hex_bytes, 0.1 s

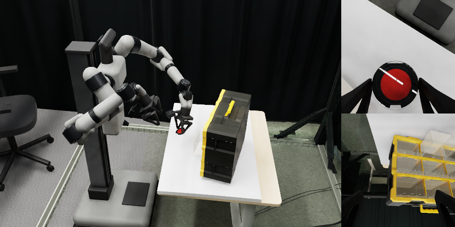R -54 912 1300, 58 81 -7, 10 1 99, 89. L 56 1158 1538, -22 94 -25, -43 14 89, 59. Camera 1256, 0 56 83, 100 0 0

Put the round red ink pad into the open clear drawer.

8008008008008008000208007997A47CD7B38D768E
